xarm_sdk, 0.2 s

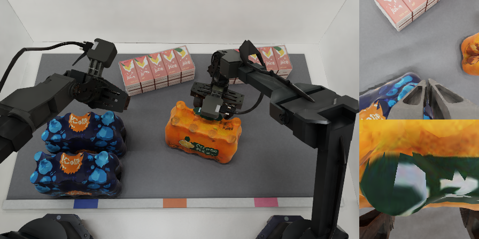R 372 -111 88, -34 8 -94, 32 95 -4, 67. L 346 160 247, 43 -19 -88, -38 -92 1, 0. Camera 5 -2 852, 42 -1 -91, 0 -100 1
right.set_servo_cartesian([372.1, -110.6, 88.1, -177.7, -20.2, 160.8])
right.set_gripper_position(848)
left.set_servo_cartesian([346.0, 160.1, 247.2, 179.4, -27.9, -22.1])
left.set_gripper_position(0)

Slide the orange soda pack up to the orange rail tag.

right.set_servo_cartesian([332.8, -93.1, 83.0, -178.1, -21.8, 151.8])
right.set_gripper_position(849)
